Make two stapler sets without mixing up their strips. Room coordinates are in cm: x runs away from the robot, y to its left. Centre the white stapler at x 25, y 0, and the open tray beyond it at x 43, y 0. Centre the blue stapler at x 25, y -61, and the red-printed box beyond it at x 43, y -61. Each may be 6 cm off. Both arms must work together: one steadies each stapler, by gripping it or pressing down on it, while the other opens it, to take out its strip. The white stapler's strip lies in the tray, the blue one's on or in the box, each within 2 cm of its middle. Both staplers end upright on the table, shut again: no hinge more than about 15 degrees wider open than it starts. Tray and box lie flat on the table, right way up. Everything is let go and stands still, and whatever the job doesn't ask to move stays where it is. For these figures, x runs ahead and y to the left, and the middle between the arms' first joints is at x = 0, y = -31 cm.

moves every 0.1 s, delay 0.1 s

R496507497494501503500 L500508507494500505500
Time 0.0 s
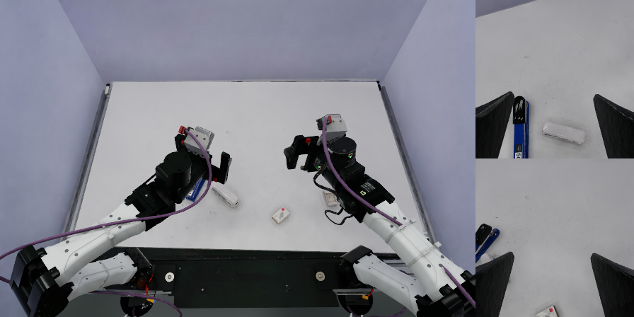C560 R541677361468534588594525524092 L482675356545521587589497454091

R492515494488502506500 L501516514489499510500
R486528487476506510492 L499530523478499518489
R480535481467509514492 L495535530470498523489
R476537474462513516488 L488542527463498524484
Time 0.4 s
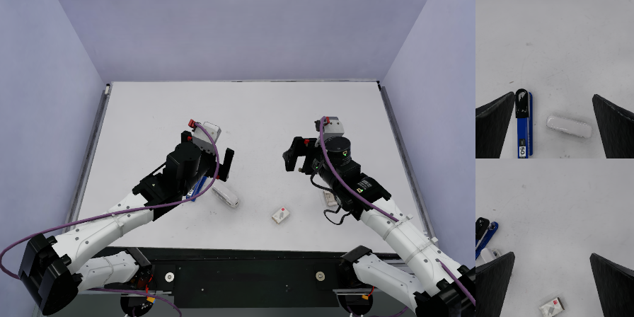C560 R540684360470546584594530517087 L482682361541537583590501456085

R478536471460518516494 L481551519458498525491
R483538467459522512490 L473558505454498524487
R486540465458525509494 L468558496452498523492
R491541463458529504491 L465551487453497519489
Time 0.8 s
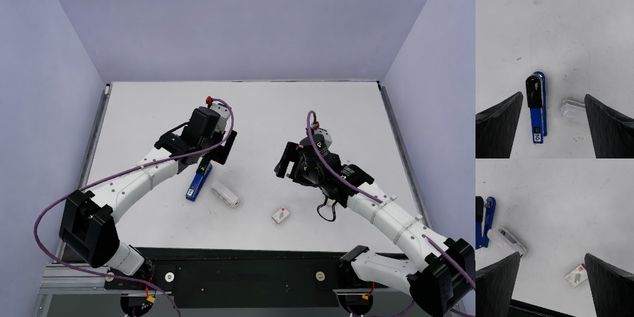C560 R533700351476575561590542485073 L478699372522578559591505460066

R495540462459531499495 L465543482454497516493
R499537461462532494491 L469532478460497512492
R502535461464532491494 L474524477466497509500
R505527464471529489493 L482515478476498506500
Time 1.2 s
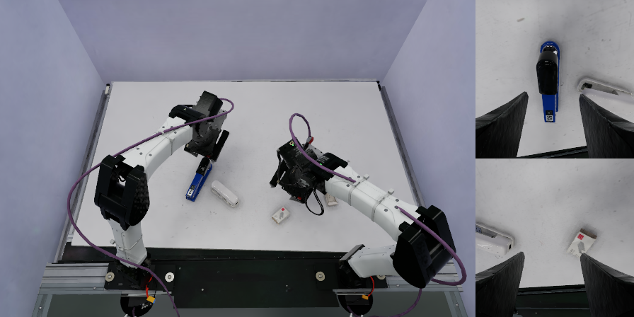C560 R531712342490593536583527452065 L470711372509596528593502463057

R508521467476526487500 L489508481485500504500
R507514474483521489500 L494500487492501502500
R506510481487516491500 L497496493496501500500
R505504487492511494500 L498496496
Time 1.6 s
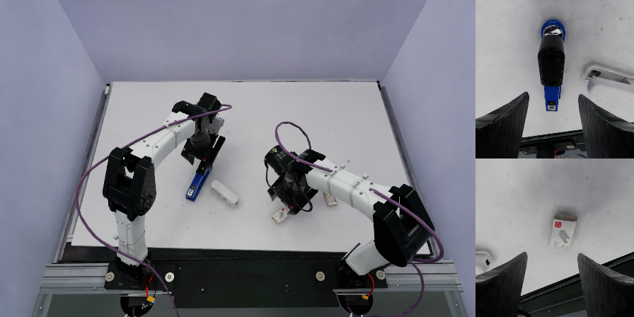C560 R532721335505599514572506430060 L467715368505599514593501464056

R503500491495506496500 L498496497
R502496494497504497500 L498496497
R502495494498502497500 L497496497
R502495494498501497500 L497496497
